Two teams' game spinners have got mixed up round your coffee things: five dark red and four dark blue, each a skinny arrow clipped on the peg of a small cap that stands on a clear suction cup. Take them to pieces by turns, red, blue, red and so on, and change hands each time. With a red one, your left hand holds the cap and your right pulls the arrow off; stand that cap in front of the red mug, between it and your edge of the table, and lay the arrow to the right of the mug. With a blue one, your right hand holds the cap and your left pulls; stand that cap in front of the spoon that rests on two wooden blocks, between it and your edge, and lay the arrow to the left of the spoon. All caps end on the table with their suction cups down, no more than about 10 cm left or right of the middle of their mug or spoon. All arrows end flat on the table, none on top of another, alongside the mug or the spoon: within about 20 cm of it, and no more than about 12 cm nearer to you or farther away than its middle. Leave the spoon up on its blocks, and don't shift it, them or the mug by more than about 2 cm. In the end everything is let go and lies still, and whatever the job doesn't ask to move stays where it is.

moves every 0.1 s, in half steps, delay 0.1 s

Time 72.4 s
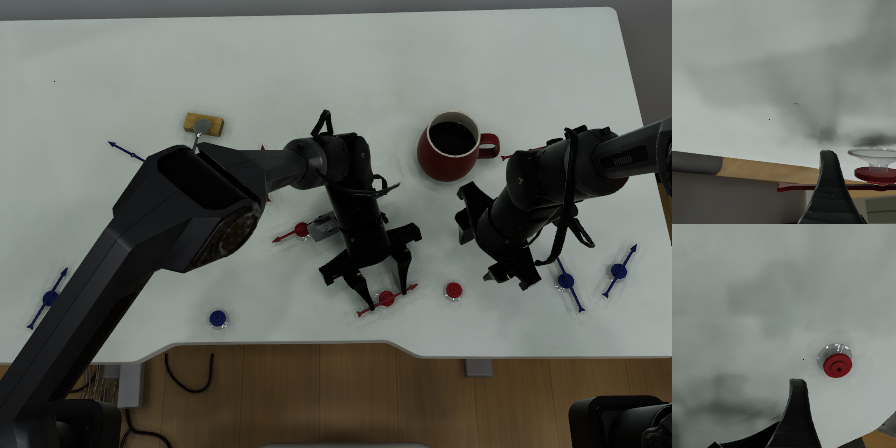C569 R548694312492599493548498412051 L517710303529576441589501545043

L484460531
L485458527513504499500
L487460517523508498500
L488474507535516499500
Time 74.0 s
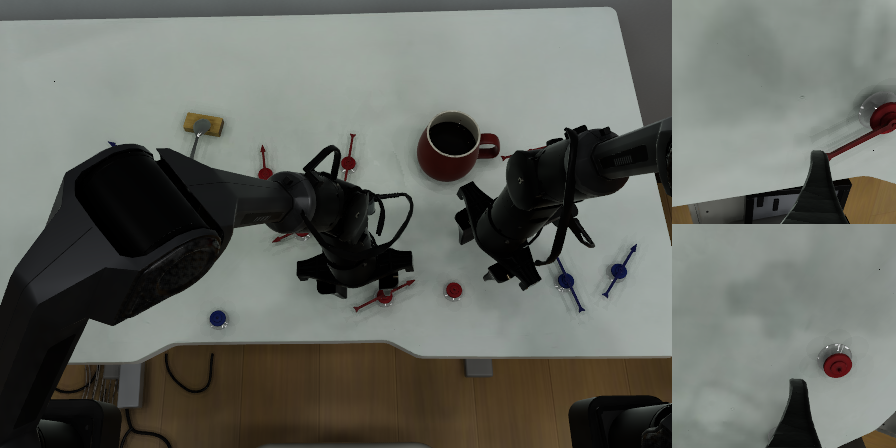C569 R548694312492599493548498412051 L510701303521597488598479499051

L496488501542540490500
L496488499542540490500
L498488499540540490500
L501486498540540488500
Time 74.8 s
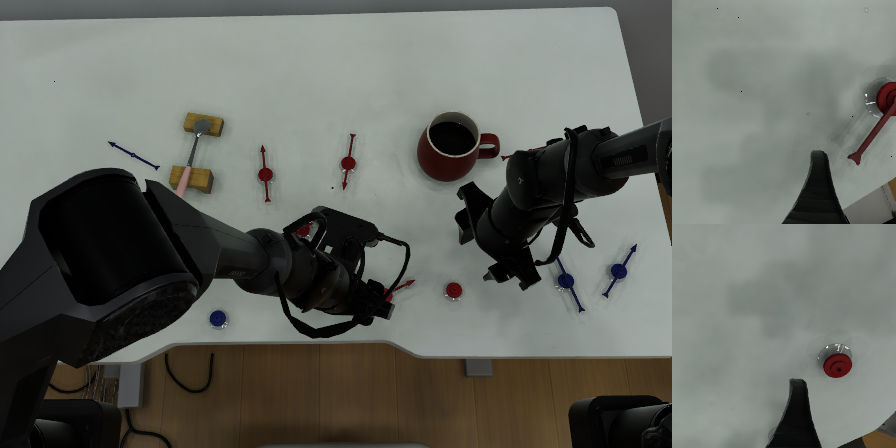C569 R548694312492599493548498412051 L506700301529594515587480455051

L503482495538542487500
L505482495538544487500
L505482495538542487500
L507482496537542485500
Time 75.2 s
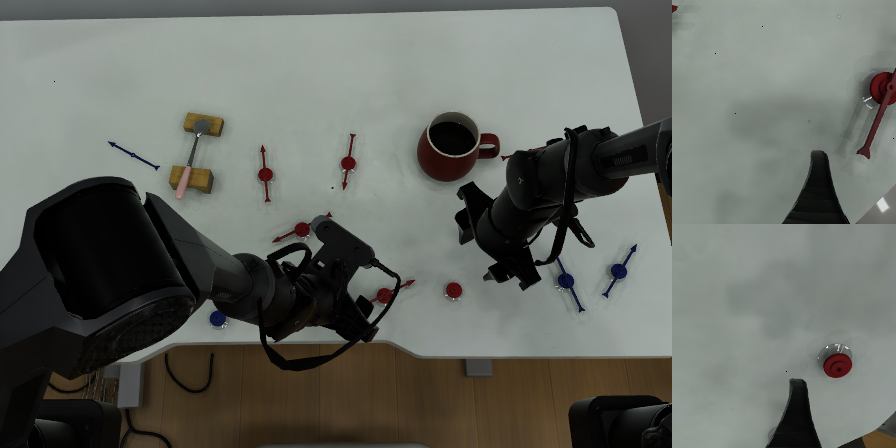C569 R548694312492599493548498412051 L505699299537590524575486435051

L510484494536544483500
L510486492534544480500
L510492492534542480500
L512500495524532486500
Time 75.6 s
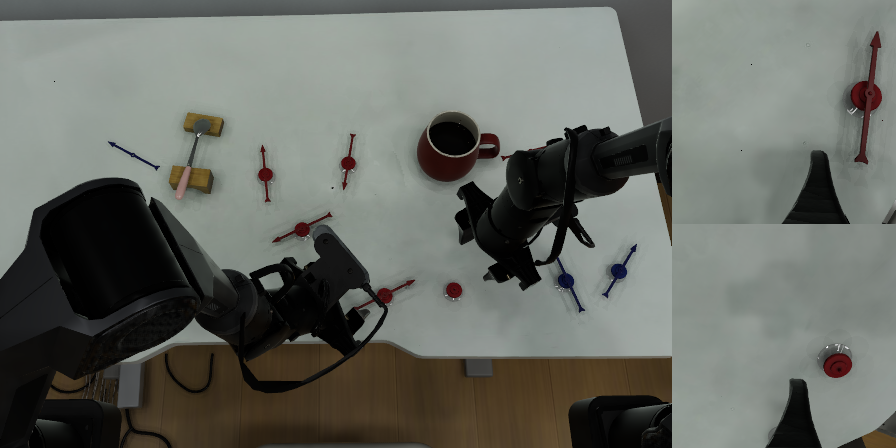C569 R548694312492599493548498412051 L505698299550581530558494419051

L515504498518522488500
L515506500513516491500
L516506500510514492500
L516504500508512494500
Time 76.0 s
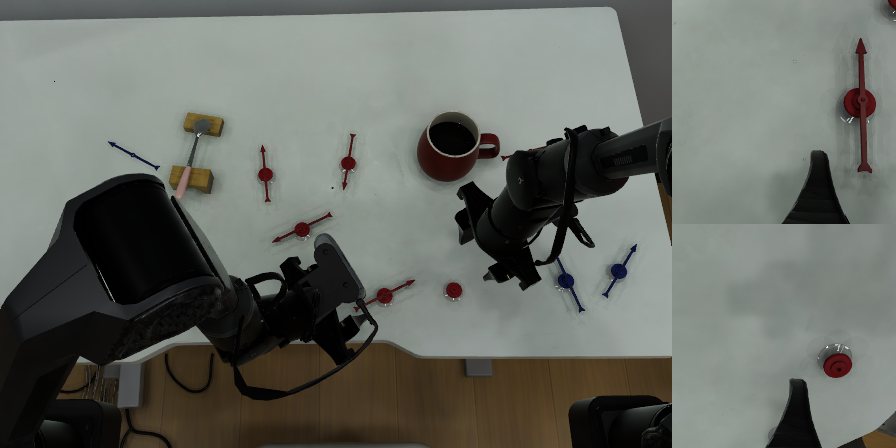C569 R548694312492599493548498412051 L506699299557576531549498413051

L516500500506510493500
L514494502506508493500
L514492502506506493500
L512492501506506493500
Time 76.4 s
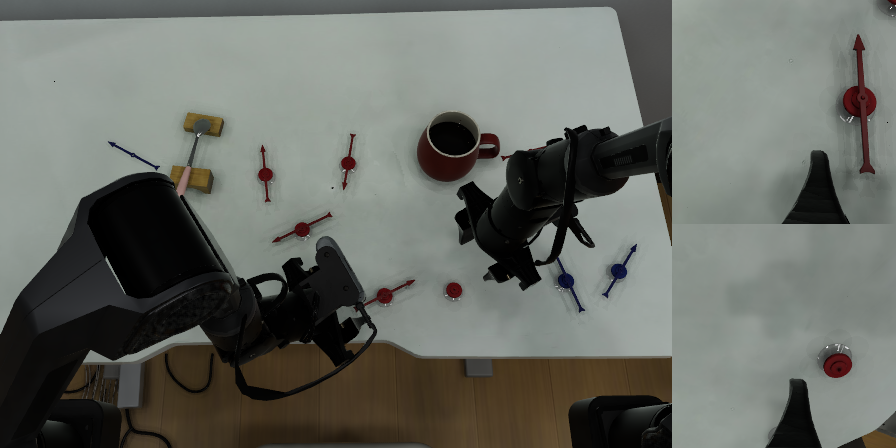C569 R548694312492599493548498412051 L506701299558576530547499412051

L512492501505504495500
L512492501503504495500
L508492500503504497500
L507494498
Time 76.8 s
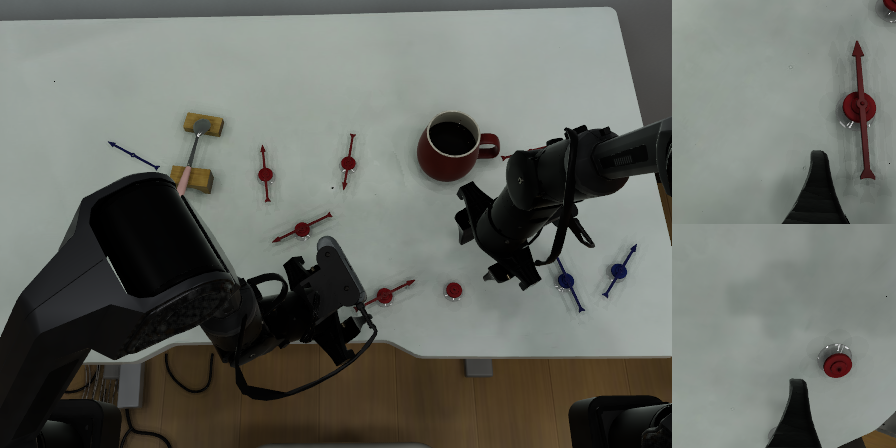C569 R548694312492599493548498412051 L507700299559575531546500411051

L504496499
L504498499
hold
hold
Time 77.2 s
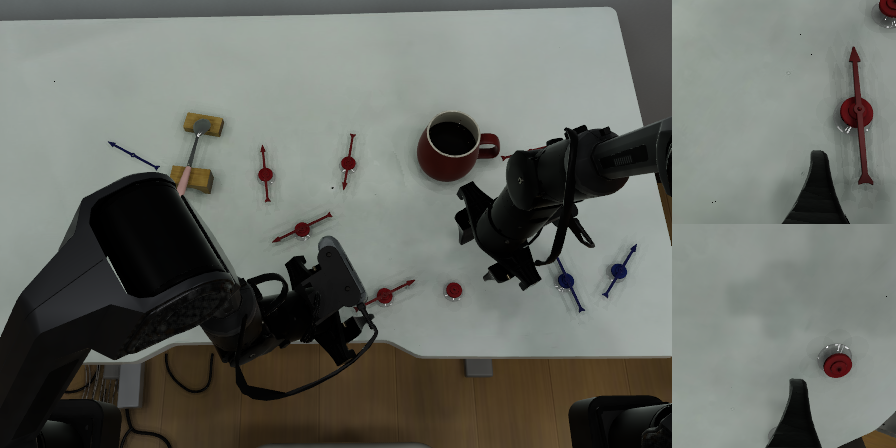C569 R548694312492599493548498412051 L508700299560574531546500411051

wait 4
L517514507500502500490
L532528513500502500490
L542542515500502500495
L538550514
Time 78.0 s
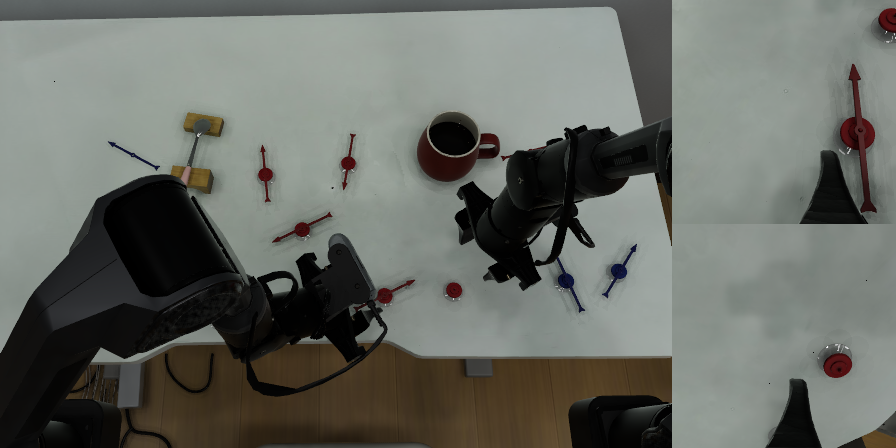C569 R548694312492599493548498412051 L513702301562572531545500410042

L528546512
L520538509
L513530506
L508524502
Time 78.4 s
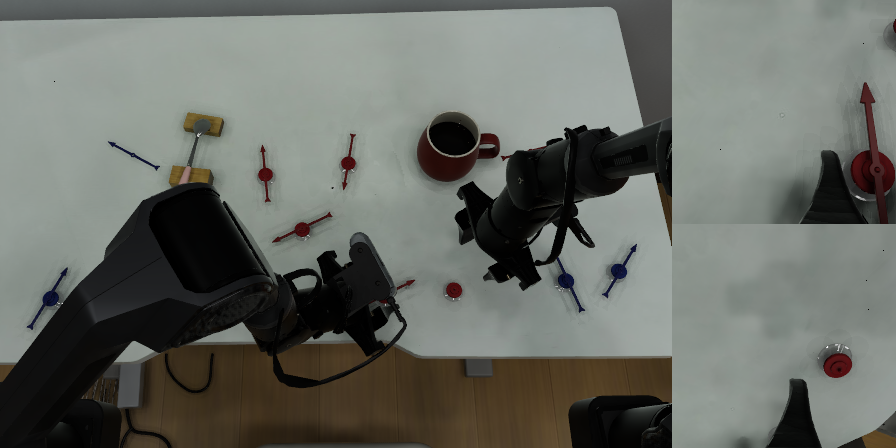C569 R548694312492599493548498412051 L518708303562572531544500410042

L502518501
L496514499
L494510498
L492508498
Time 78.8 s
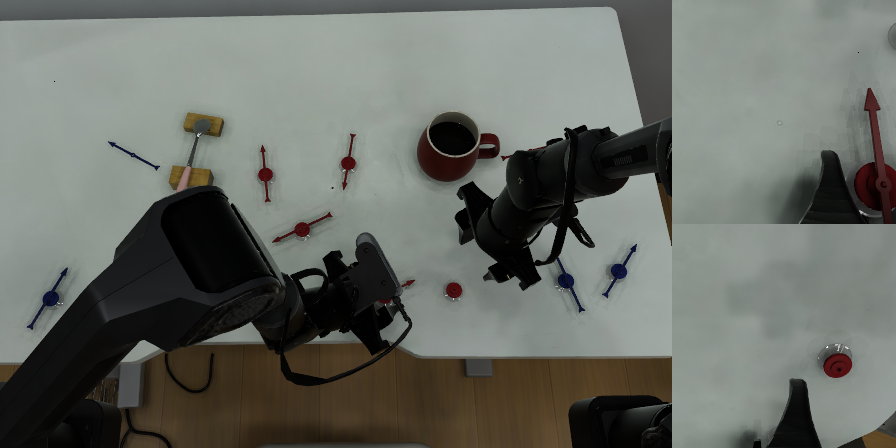C569 R548694312492599493548498412051 L519709303562572530544500410042

L494508498
L494508498
L494506498497500503469
L496504499498500501470
L498502499500500500483
